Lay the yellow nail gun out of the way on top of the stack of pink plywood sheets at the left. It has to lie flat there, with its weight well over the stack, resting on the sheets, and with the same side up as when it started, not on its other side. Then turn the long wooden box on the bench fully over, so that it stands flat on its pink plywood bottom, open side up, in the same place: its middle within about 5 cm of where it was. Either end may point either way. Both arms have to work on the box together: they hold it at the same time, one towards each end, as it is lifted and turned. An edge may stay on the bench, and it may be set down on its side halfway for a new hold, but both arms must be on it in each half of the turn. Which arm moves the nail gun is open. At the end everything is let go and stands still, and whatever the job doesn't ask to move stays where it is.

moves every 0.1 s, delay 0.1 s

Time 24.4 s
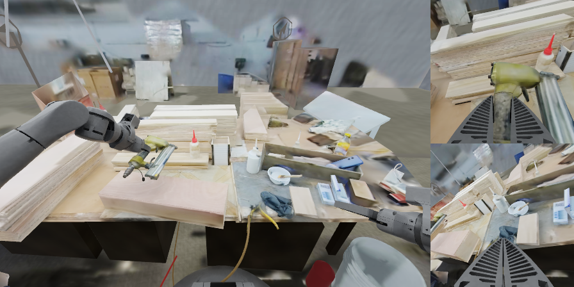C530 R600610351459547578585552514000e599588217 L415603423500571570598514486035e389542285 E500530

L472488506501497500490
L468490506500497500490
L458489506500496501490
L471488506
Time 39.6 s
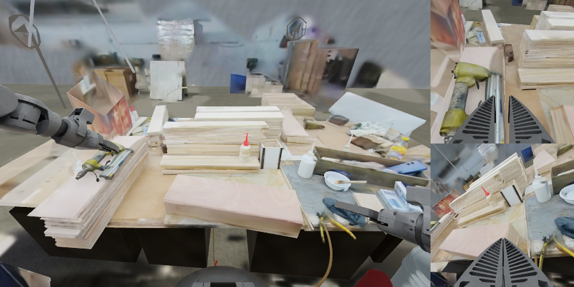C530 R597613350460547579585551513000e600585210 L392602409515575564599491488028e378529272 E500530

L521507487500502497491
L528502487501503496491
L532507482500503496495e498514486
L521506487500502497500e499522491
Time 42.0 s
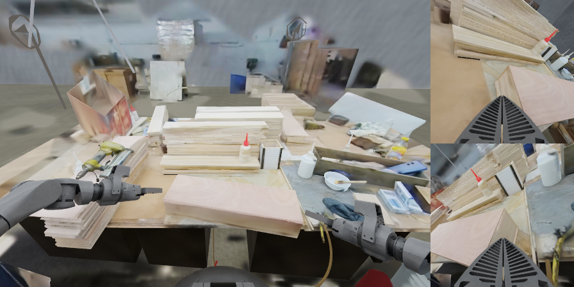C530 R585643364459547578585552513000e595592219 L438644393561557556579452463000e384562265 E500530

R500512504 L502512506
R501510504 L501509505e506510502
R501508504 L501507505e505509501
R501506503 L502506503
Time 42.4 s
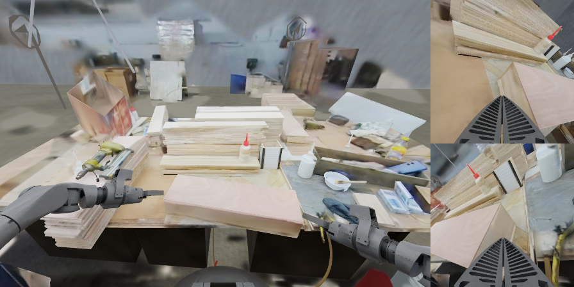C530 R585647365459547578585552513000e594593220 L439648394561556556579452462000e385565267 E500530

R501504503 L501506502
R501502502 L500502503
R501502502 L500502503
R500504501 L501503503
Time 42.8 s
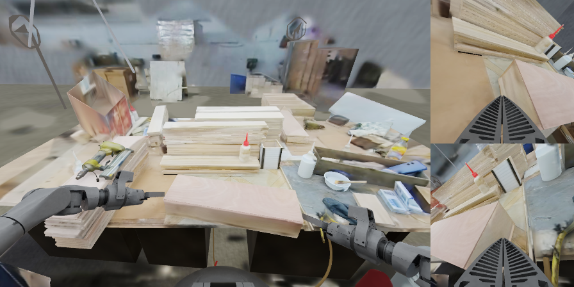C530 R585649365459547578585552513000e593594220 L439650394561557556579452463000e386566267 E500530

R500504501 L501504502
R501503501 L500503502
R501502502 L500502502
L500500503
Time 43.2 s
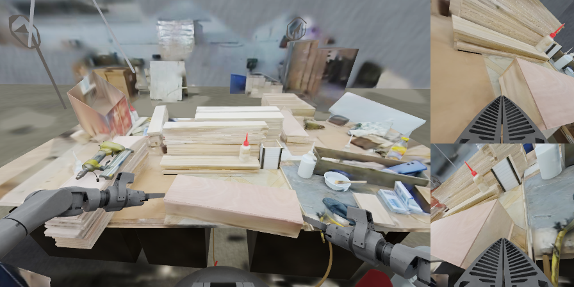C530 R585651365459547578585552513000e593594221 L439651394561556556579452463000e386567268 E500530

L500499503
L499499502
hold
hold
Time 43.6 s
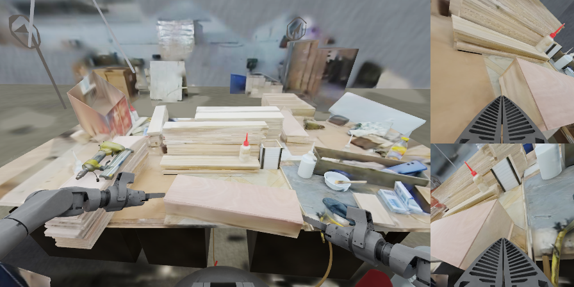C530 R585651366459547578585551513000e593594221 L439651394561556556579452463000e387567268 E500530

hold
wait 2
R499503499 L503503499
R497506498 L507507498
R496509498 L510512496
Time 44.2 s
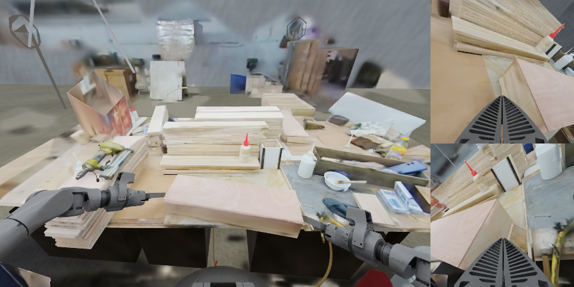C530 R584652366459547578585551514000e592594220 L441653394560556556579452462000e387568267 E500530

R496510497 L512512495501500499500
R496509498 L510510495
R497506499 L507508495
R497503499 L507505497
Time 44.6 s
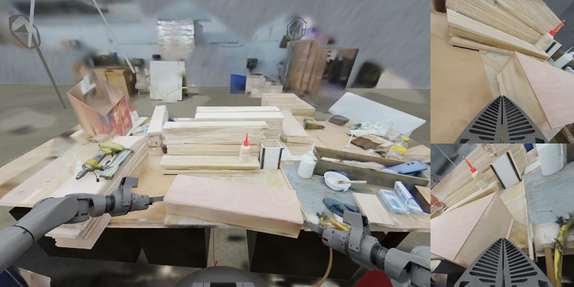C530 R583655365459547578585551513000e591595220 L444656393561555557579452462000e388570267 E500530

R496502500 L507504498
R495502500 L507503497
R496501501 L506503497
R497500501 L505502498
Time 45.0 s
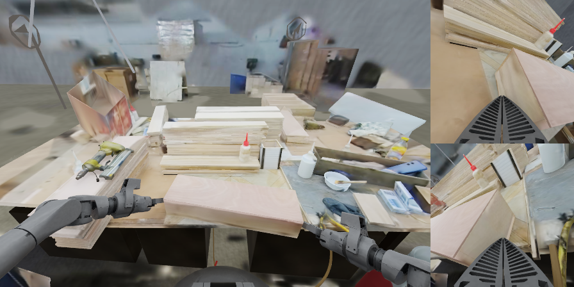C530 R581656365459547578585551513000e590595220 L446657392561555557579452462000e389571266 E500530

R496500501 L505501498
R494500501 L507501498
R494500501 L508500497
R494499500 L507500497
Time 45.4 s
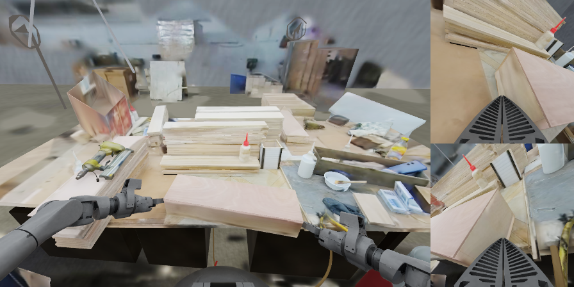C530 R581656365460547579585550513000e590595220 L446657393560556558580453462000e389571266 E500530

R494499499 L507500496
R494499499 L507500496
R494499499 L507500496
R494500498 L507500496
R494500498 L507500496
R494499499 L507500496
R494499499 L507500496
R494499498 L507500496
R494499498 L507500496
R494499499 L507500496
R494499499 L507500496
R494500498 L507500496
R494498498 L507498495
R494496498 L507497495
R493488495 L506489493
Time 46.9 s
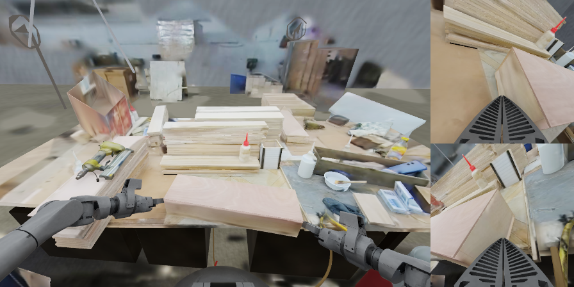C530 R581656366461547579586550513000e590595219 L446657393559556558580454463000e388571265 E500530

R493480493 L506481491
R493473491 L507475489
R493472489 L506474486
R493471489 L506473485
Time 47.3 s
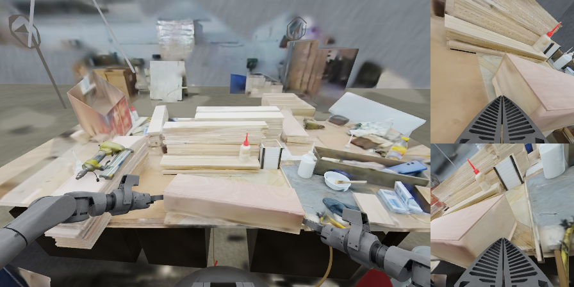C530 R581647363461547579586550513000e591593216 L445648391559555558580453463000e386568261 E500530

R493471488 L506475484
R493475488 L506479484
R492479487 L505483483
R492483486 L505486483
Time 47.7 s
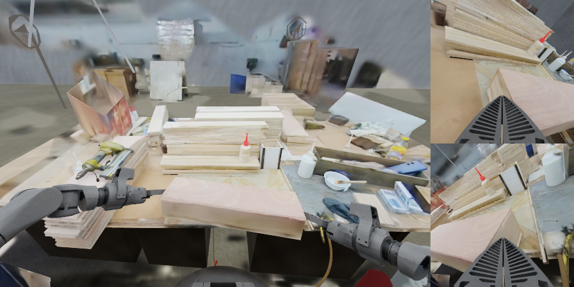C530 R580637359460547579586550513000e592591212 L444637387560555558580453462000e382563256 E500530

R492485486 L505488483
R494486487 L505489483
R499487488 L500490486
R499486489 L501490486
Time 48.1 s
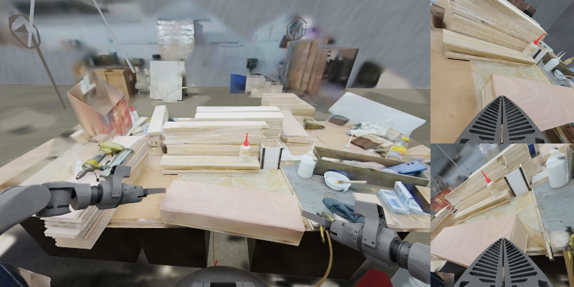C530 R577631356459546579585551514000e591589209 L445632383561555558579452462000e381560252 E500530

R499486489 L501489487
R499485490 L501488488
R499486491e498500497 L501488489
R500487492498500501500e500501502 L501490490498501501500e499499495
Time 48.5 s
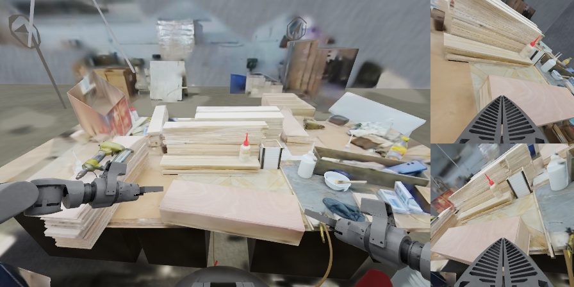C530 R577625352459547578585551514000e592588207 L444626380561555558579452462000e379558249 E500530

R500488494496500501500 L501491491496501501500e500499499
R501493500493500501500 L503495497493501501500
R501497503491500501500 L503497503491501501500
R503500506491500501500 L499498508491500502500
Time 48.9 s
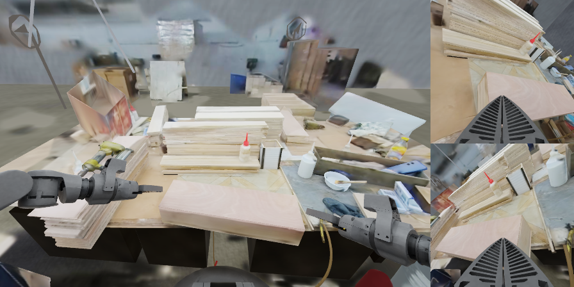C530 R576623351458553574583554509000e595589212 L446626377561561551579450466000e379556252 E500530

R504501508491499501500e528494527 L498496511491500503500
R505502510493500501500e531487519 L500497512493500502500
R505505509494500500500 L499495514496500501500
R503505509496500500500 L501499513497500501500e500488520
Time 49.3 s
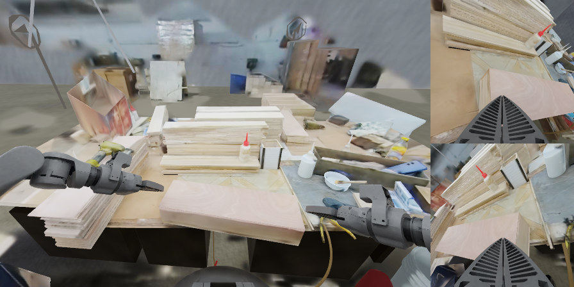C530 R578625355457559568582557502000e603587220 L445627381559568544581449471000e380554263 E500530

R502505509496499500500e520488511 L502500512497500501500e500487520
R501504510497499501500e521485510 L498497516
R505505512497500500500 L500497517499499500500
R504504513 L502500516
